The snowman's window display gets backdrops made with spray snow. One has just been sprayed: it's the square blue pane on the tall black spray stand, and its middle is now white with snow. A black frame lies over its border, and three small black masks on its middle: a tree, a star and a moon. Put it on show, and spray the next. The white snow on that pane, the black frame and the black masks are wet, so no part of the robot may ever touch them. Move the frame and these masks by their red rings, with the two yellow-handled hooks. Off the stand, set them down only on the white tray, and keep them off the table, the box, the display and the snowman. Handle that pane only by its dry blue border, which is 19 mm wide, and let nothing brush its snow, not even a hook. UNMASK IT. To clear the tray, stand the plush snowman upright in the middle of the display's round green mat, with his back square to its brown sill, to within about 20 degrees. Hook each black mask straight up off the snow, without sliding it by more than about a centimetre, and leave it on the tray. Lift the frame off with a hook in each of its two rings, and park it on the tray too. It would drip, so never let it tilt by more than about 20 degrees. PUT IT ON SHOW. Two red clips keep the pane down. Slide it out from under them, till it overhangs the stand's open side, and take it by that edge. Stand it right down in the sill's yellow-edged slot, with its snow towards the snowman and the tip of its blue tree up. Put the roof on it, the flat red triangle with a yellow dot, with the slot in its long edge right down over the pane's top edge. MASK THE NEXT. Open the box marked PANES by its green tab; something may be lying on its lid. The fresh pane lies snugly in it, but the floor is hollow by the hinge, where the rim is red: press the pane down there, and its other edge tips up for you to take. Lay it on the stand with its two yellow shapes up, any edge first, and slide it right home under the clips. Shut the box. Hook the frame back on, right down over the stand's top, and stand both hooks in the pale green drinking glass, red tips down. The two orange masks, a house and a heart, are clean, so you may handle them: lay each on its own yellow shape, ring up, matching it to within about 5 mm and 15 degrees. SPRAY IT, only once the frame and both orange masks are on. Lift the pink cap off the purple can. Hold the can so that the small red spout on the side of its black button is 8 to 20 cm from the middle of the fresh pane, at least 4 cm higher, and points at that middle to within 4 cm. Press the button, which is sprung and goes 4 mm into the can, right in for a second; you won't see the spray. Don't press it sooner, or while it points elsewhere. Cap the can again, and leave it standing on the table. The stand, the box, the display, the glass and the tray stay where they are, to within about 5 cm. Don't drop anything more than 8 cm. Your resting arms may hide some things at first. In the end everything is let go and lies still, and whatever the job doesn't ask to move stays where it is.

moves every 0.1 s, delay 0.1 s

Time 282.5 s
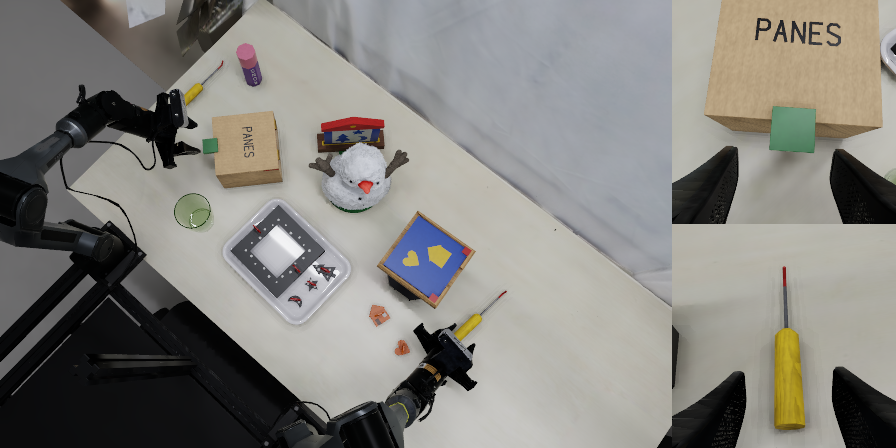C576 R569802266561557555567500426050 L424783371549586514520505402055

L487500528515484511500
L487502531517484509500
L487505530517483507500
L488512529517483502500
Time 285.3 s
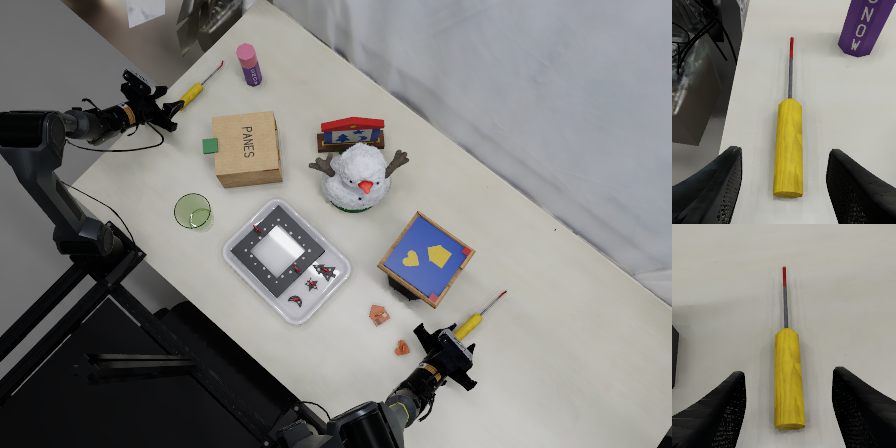C576 R569802266561557555567500426050 L404804408550559563578501437050

L505495502502502498500
L504496501
L503498500
hold
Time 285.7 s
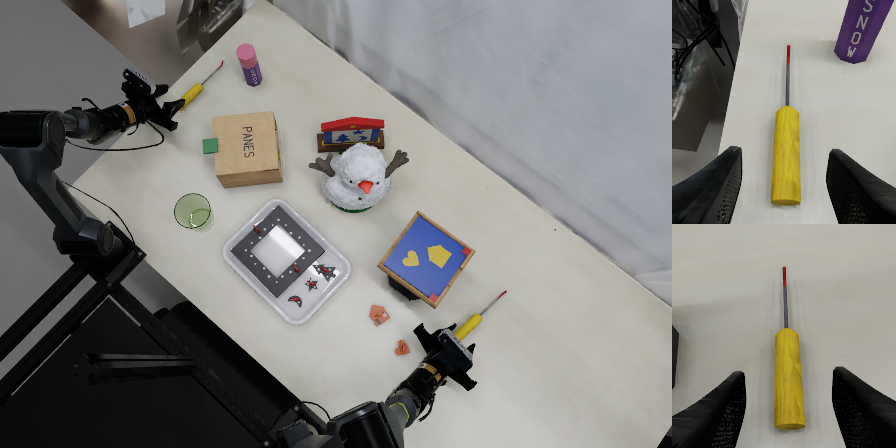C576 R569802266561557555567500426050 L405803408552558563577501436050

hold
hold
R507508507500500500492 L508508507500500500492
R512513513500500500492 L514514513500500500492
R514513514 L515514514
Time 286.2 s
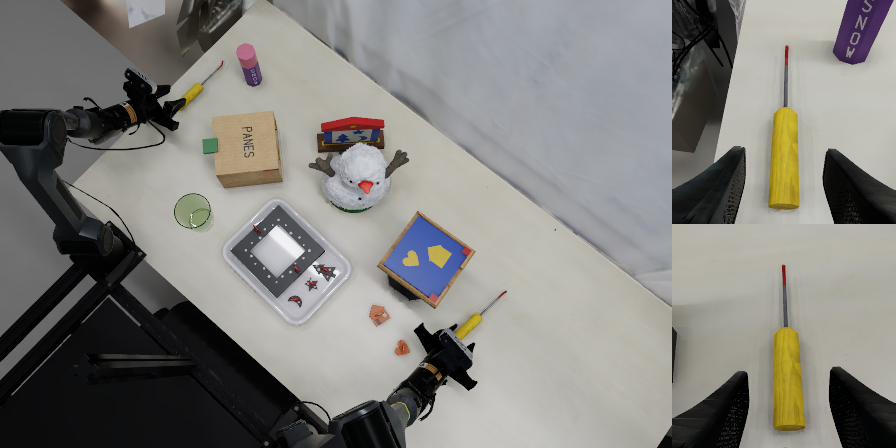C576 R571805267560558555567500426043 L407805410552558563577500436043

R513511514 L513512513
R512510512 L510511511
R511509510 L509510510
R509508509 L507508508
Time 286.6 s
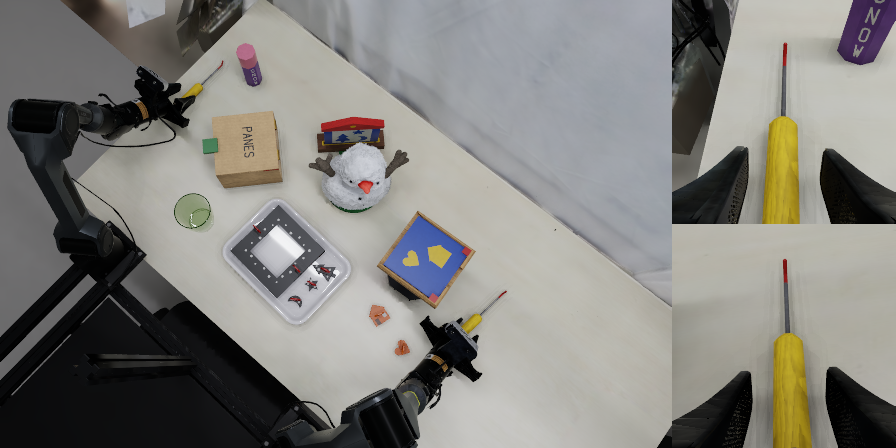C576 R574809270560558555567500426043 L410809413552558563577500436043

R507505507 L505505506
R505504505 L504505503
R503505503 L503506502
R503506503 L502508501
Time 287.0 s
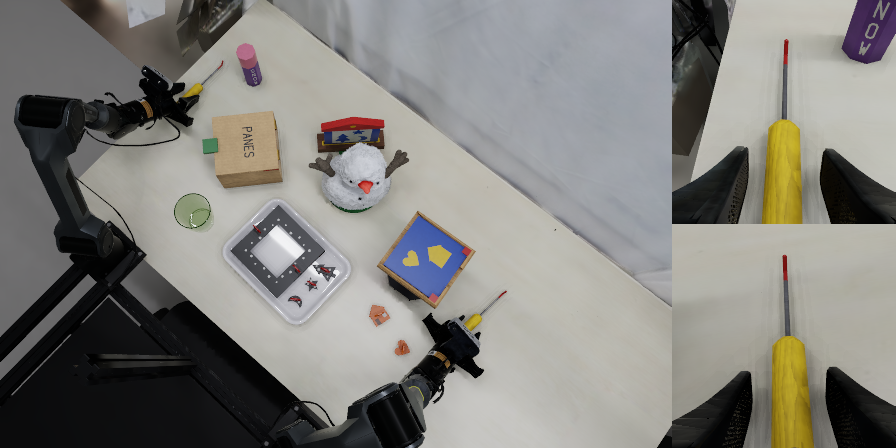C576 R576812272560558554567500426043 L412812414552558563577500436043

R503507503 L501508501
R503505503 L501506502
R502501502500499499460 L501502502501501500460
R502499502500499499460 L501500502501501500460
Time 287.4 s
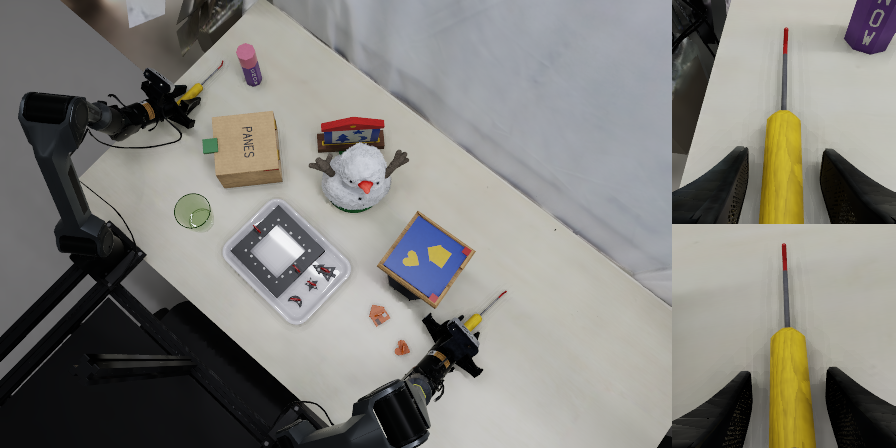C576 R576814272560558554567500426027 L412815415552558563577500436027

R502498502501499499474 L501499501501500500474
R502499502501500499480 L500499500501500500480
R501499502501500499480 L500499500501500500480
R501498502500500499480 L500499500500500500480
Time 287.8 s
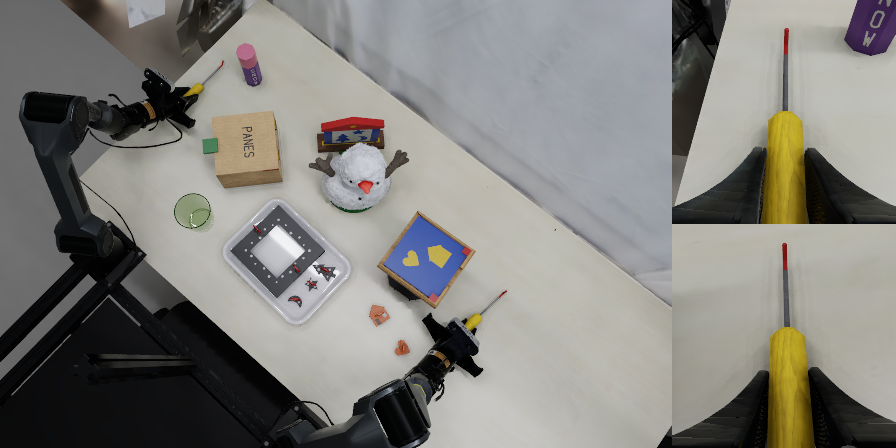C576 R576814272560558555567500426022 L412814415553557563577500436022

R501498501
hold
hold
hold
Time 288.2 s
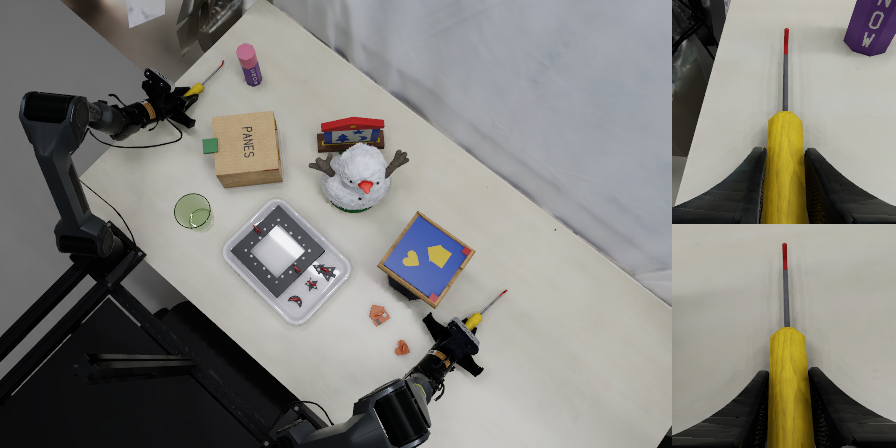C576 R576814273560558555568500426022 L412814415553557563577500436022

R500484500 L500485499
R500470499 L500470499
R492464496499500502490 L502460493500500501490
R483467493498500505490 L505458486499500503490
R469482490495499509490 L509466475497499504490
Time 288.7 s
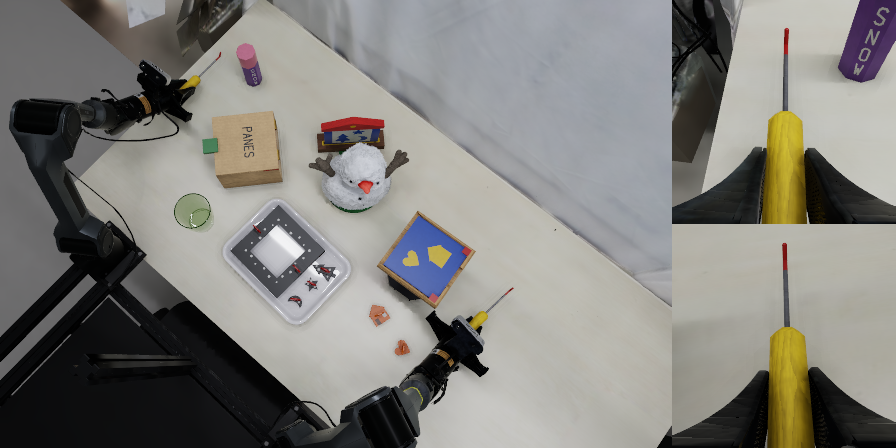C576 R577804273561557555567499426022 L412804415552556564577501436022

R457497489493499512490 L512475467496498505490
R451505488491499514490 L513480462496498506490
R461507490493500511490 L508488470496498505490
R461504492494500510490 L506489471497498504490
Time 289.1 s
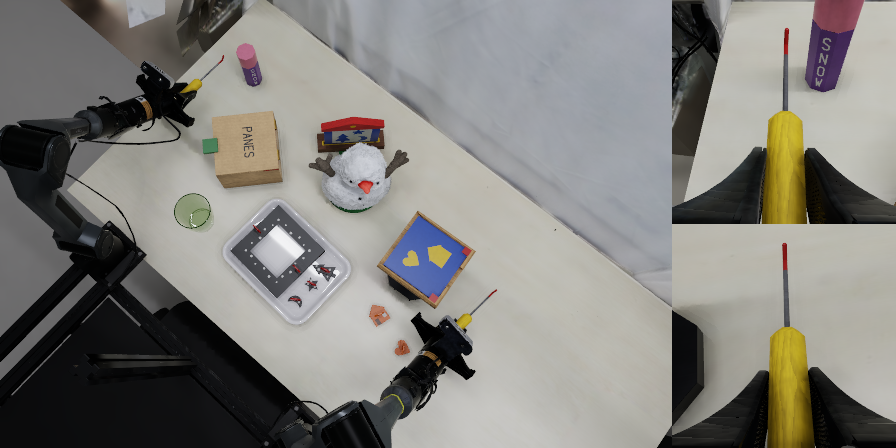C576 R565800271555566552568501427022 L417794406549560563577505436022

R458502495494500510490 L507488467497498503490
R453501496494500511490 L509486461497498504490
R462503496494500509490 L506490469497498503490
R462502497494500508490 L504492469497499503490
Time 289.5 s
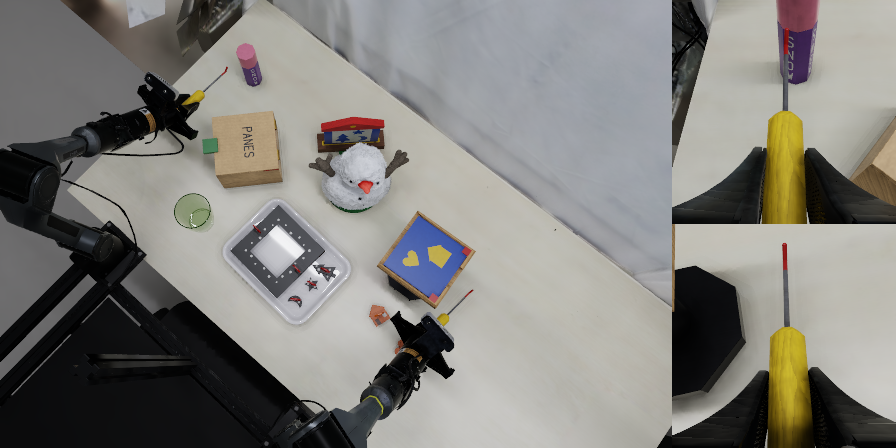C576 R552799271547573549569505427022 L421788394546563562576508436022

R459501498494499508490 L504492465497499503490
R454500499494499509490 L506491459497500503490
R463501497495501508490 L504495467497500503490
R463501496495501508490 L502496467497500502490
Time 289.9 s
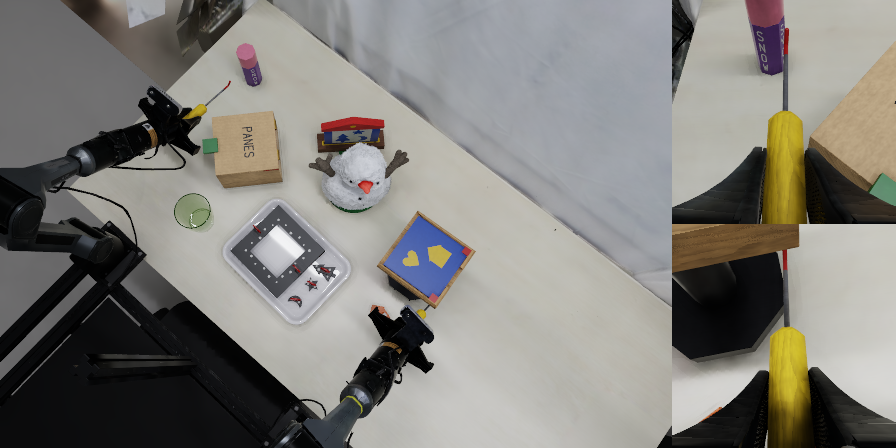C576 R539797273540578547571505430022 L423784383545565561575509435022

R460501497495500507490 L501496463497501502490
R455500498494499508490 L502495458497503503490
R465501496495500506490 L501497467498502503490
R465501494494499505490 L500498467497502503490
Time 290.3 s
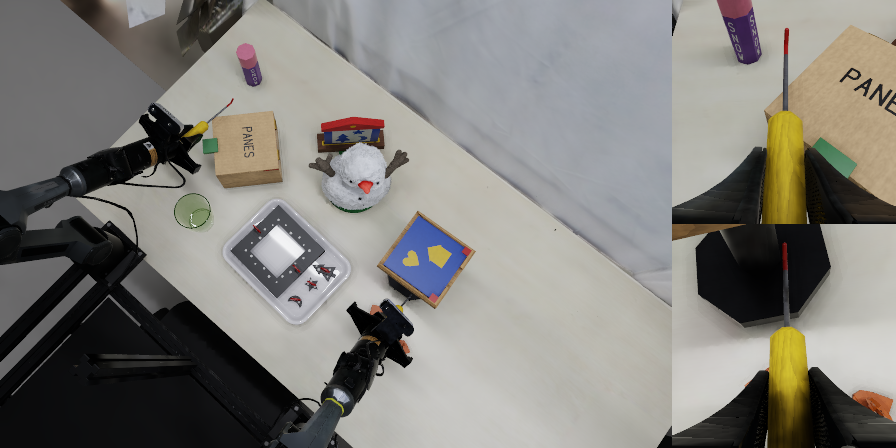C576 R528795275535582546572508431022 L425782373546566559574509433022

R462500494494498504490 L500499463496503502490
R457499494493498504490 L500500457496505502490
R467501492493499504490 L499501466496503502490
R468500491493498503490 L499503466495503502490
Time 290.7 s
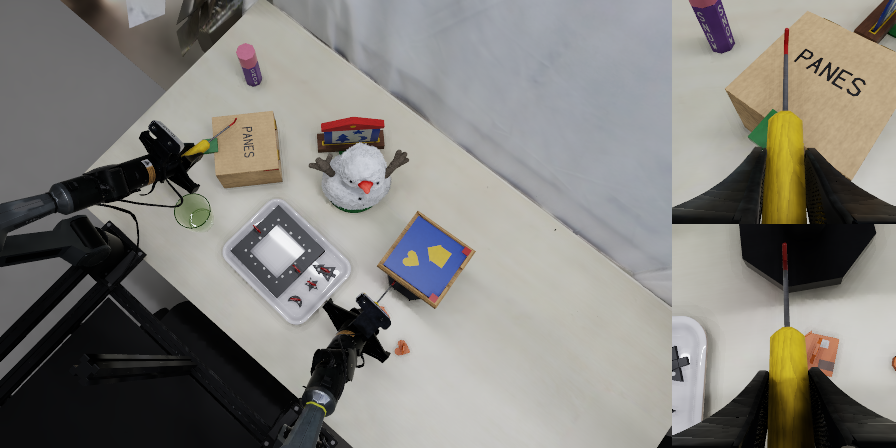C576 R515794276529585544574509434022 L427780361548568555570508429022

R465497492494497501490 L500503462494503502490
R460495494494496501490 L500503457493504502490
R471495495495498501490 L498504467495502502490
R472493495496497500490 L498505468494502503490
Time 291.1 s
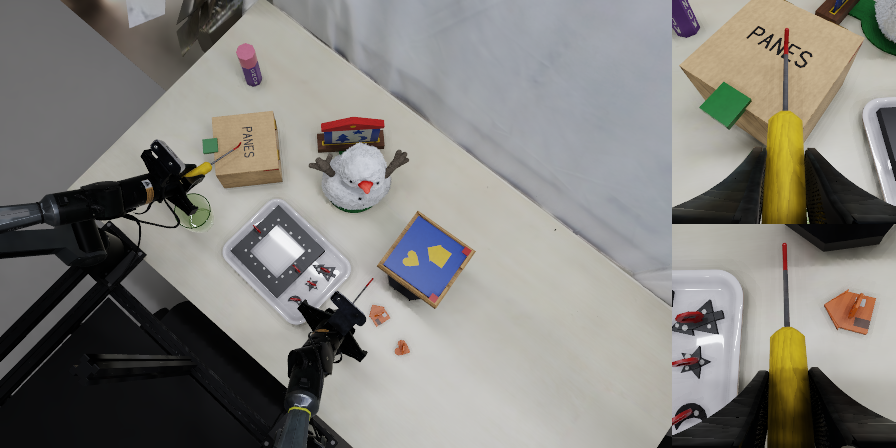C576 R501793276524588540578507438022 L429779347551572547565504424022

R467492496496496499490 L499506465492502504490
R462491495496496499490 L500506460491503504490
R473493495497497499490 L500504469493502503490
R474493495497497498490 L500503469493501504490
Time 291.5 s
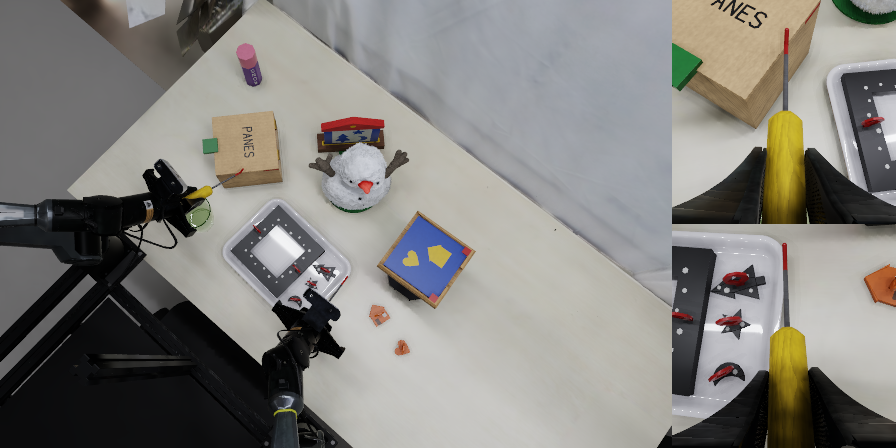C576 R490791276521590539582506443022 L429782336550577540561501421022

R470492494497495498490 L500505466492502505490
R464491494497495498490 L499507460491502507490
R474494494498497498490 L498507469493501506490
R475497492498497497490 L495509470495502508490
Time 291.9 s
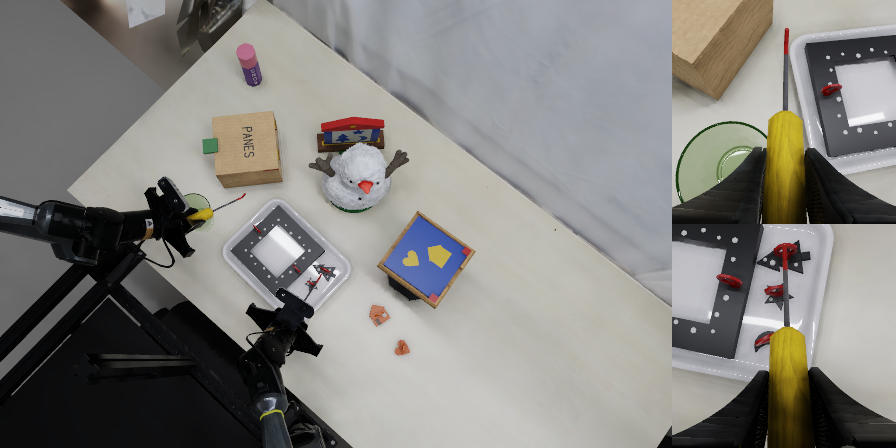C576 R476788275516590541587506451022 L430783323548582529558495418022

R472499490497497496490 L493512468497503510490
R471500489496496496490 L492512467497503511490
R476500490497497496490 L492511471498502510490
R488506497497499495490 L497513482499501508490
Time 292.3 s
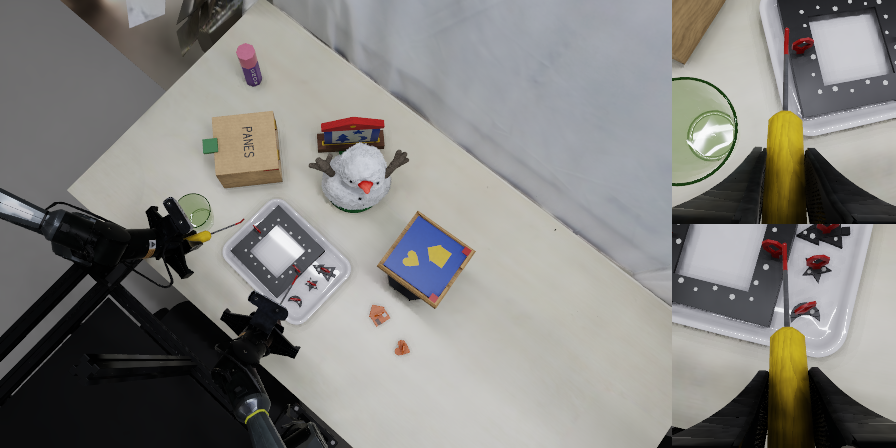C576 R465787273514590540590506456022 L428786313542588524554498416022

R496510502497501495490 L502515492500501506490
R502512505498501496490 L505515497500501504490
R503509504499501496490 L506511498
R505508504500501497490 L505509501
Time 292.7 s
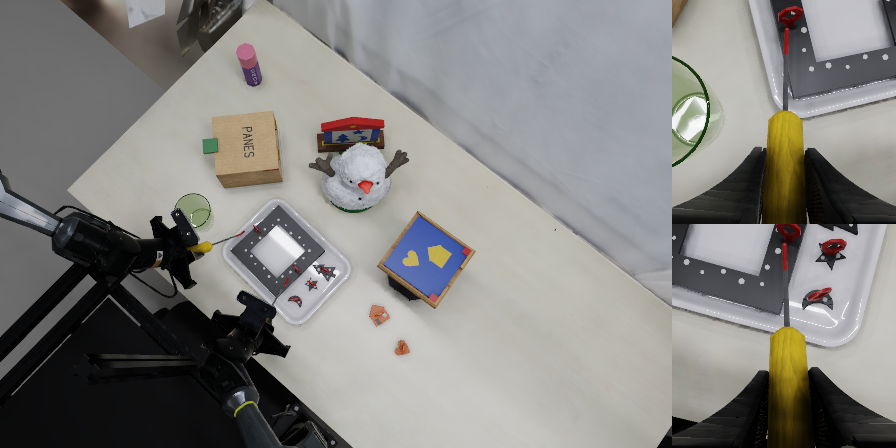C576 R462790273516591538590502457022 L429791309537590522552499415022

R506508505 L503509503
R507509505 L503510505
R508510504 L502511506502500502490
R509510503 L502511506502500502490
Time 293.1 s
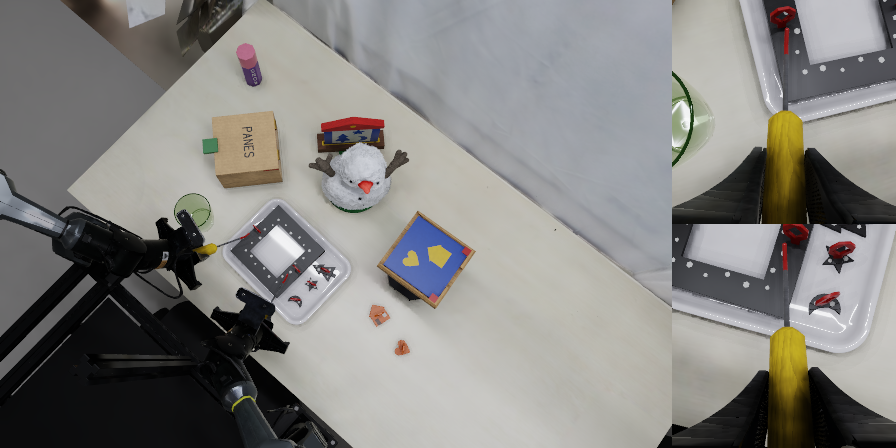C576 R461792275516591539590503457022 L431793309537590521552499415022

R510510502498501497490 L501510506502500502490
R510508499498501497490 L499507505
R509507498498501497490 L498505504
R509505497499501497490 L497504504
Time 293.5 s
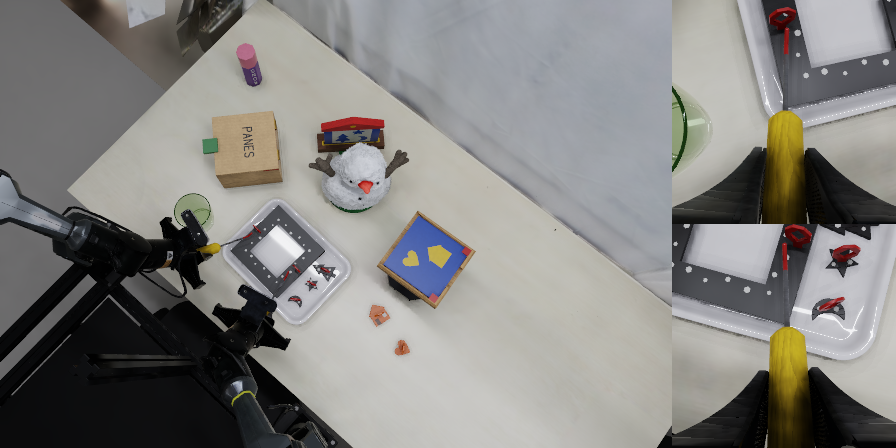C576 R462793277516591539590503457022 L432794310537590521552499415022

R509505497498501497490 L497504504
R509505497498501497490 L497504504
R509505496498500497490 L497503503
R507504496499500497490 L498502502
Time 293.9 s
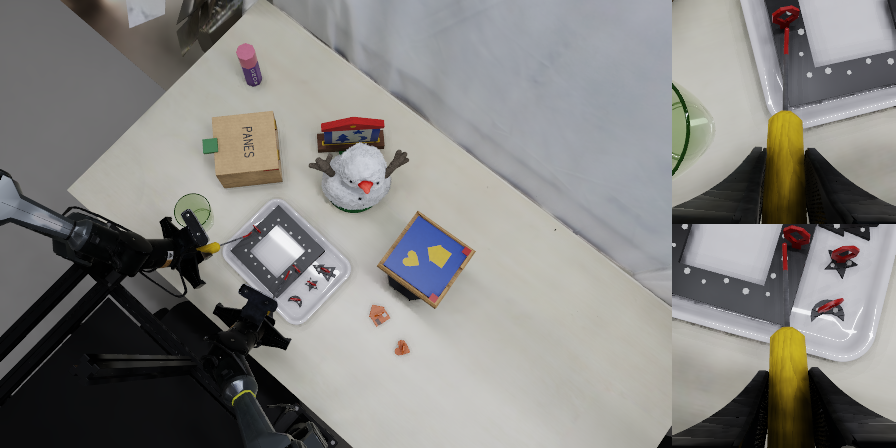C576 R462793277516591539590502457022 L432795310536591522552500415022

R505503497 L499501501
R503501499
hold
hold
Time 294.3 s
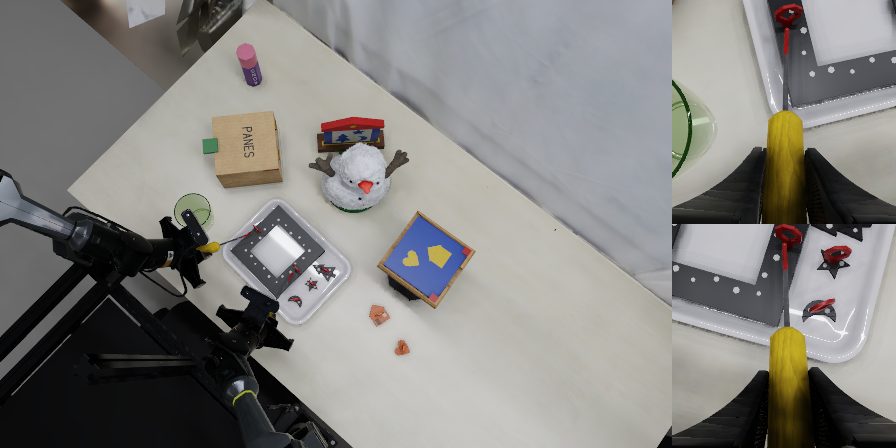C576 R464794276518591538590500457022 L432795311536591522552501415022

hold
R501503501 L501502501
R502506501 L503503501
R503508502 L504503501
R503507503 L506503501
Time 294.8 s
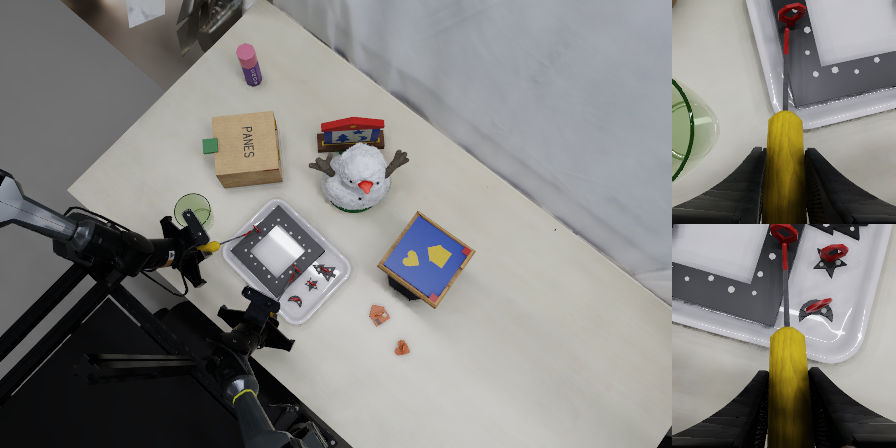C576 R465796276519591538590499457022 L432796311535591523553502415022

R502504505 L507501501
R502501506 L508500501
R502500507 L509499501
R502499507 L510497500
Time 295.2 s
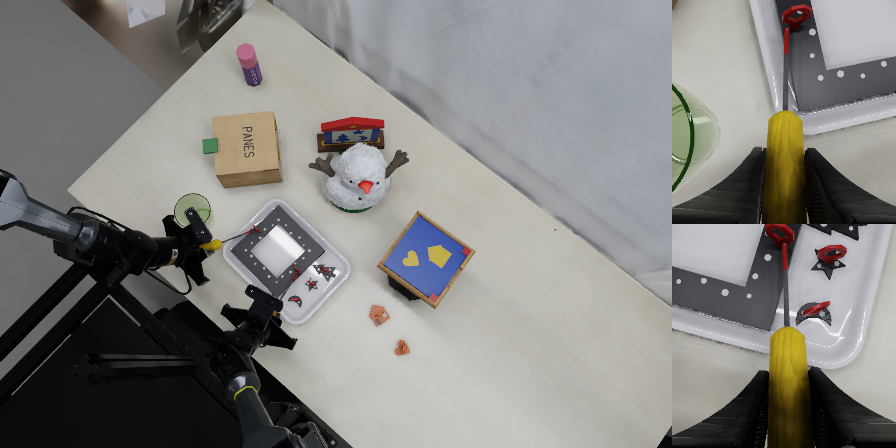C576 R466797277519591537590499456022 L432797312534591524554502416022

R501498508 L511495500
R501496510 L512494499499502498490
R500494511 L512492499
R500492511 L512491499
